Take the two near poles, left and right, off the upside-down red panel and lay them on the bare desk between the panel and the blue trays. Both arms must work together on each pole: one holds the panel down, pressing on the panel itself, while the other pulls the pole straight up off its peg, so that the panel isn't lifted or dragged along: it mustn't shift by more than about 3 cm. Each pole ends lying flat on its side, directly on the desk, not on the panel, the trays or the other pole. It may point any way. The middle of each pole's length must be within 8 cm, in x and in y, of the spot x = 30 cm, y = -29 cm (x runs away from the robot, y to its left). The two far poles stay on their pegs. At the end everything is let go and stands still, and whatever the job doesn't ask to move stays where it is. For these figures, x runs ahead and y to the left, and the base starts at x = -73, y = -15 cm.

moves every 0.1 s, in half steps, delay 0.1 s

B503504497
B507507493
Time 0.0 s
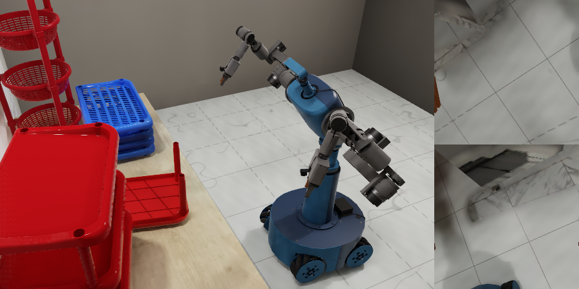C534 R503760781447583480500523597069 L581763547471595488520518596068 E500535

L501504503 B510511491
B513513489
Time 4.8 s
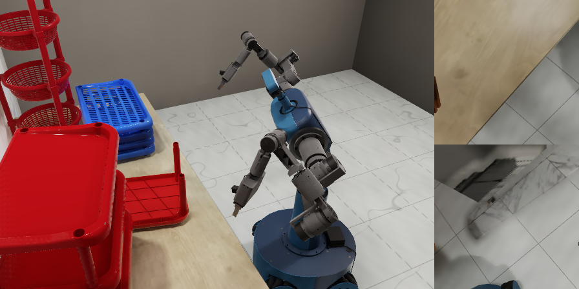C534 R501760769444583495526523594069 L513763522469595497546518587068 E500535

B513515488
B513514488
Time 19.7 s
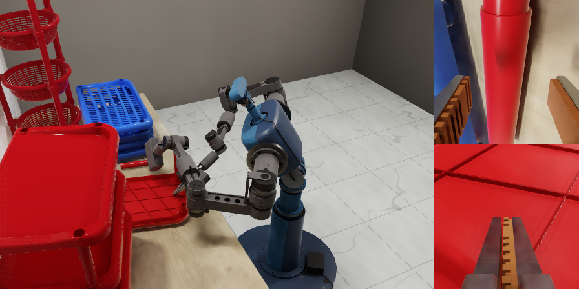C534 R447799585431537438433499574000 L411797645460574554522565428037 E500535

L524440428511490475507
L531442420514490469507
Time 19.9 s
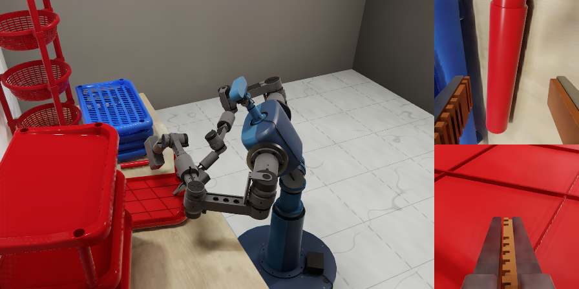C534 R447799585431537438433499574000 L413790639464575556529566431039 E500535

L535442418516488466506
L535442418518488466500
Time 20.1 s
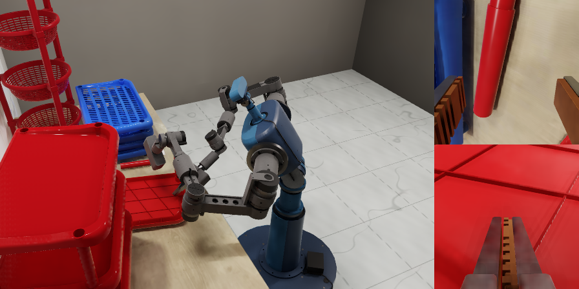C534 R447799585431537438433499574000 L418783628472575560542565437046 E500535

L535442420518488466506
L537444421519486464505
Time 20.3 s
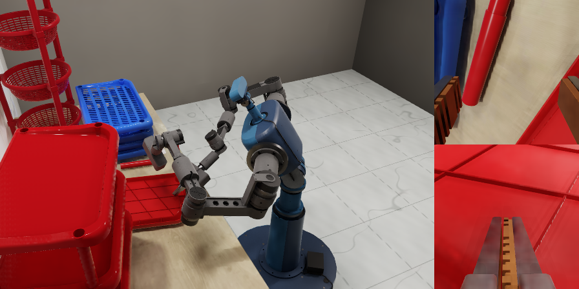C534 R447799585431537438433499574000 L422777620479574564553563444050 E500535

L540452435520486459500
L541458447520486457500
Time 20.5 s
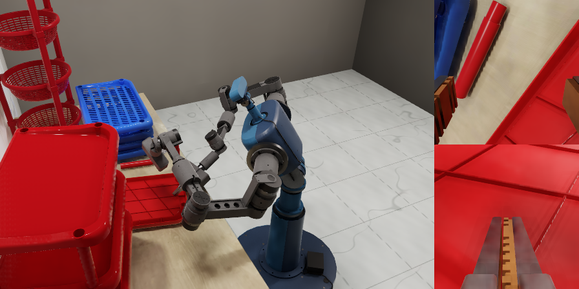C534 R447799585431537438433499574000 L427772612487572568565558451051 E500535

L539470470520486457500
L538480486522486459500
